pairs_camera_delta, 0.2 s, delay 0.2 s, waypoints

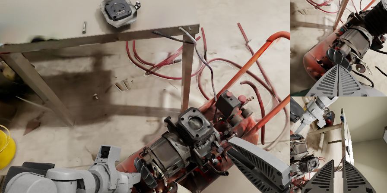R 181 106 485, -54 -49 68, -10 -76 -64, 26. L -24 262 795, 44 21 87, 89 -3 -45, 0. Camera 1353, -10 -50 -86

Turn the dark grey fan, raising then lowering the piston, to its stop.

R: position x=+0 y=-1 z=+0 rotation rx=-0.2 ry=+0.1 rz=+0.0 grip=+1 | L: position x=-14 y=-20 z=+18 rotation rx=+0.4 ry=+0.3 rz=-0.3
